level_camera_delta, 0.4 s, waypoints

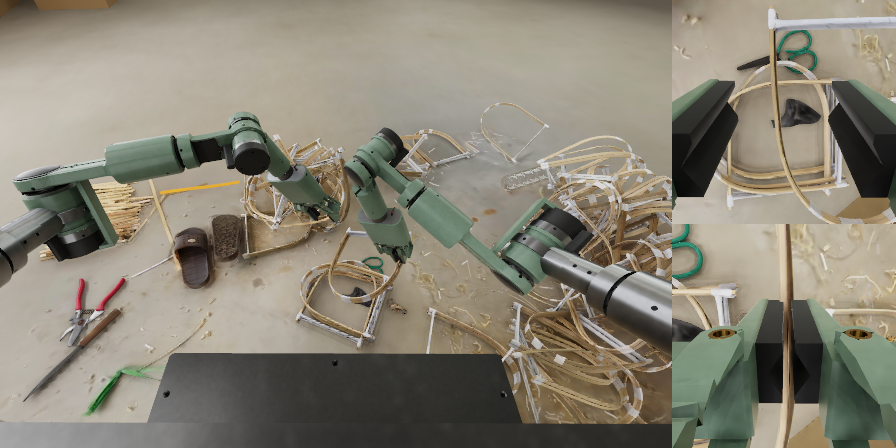R 167 677 481, 38 92 10, 86 -32 -40, 4. L -26 607 558, 40 90 19, 87 -31 -38, 46. Base. Camera 899, 0 75 66, 100 0 0

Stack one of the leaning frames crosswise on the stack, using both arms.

R500500500500500500496 L523625483498493506489 B500500500
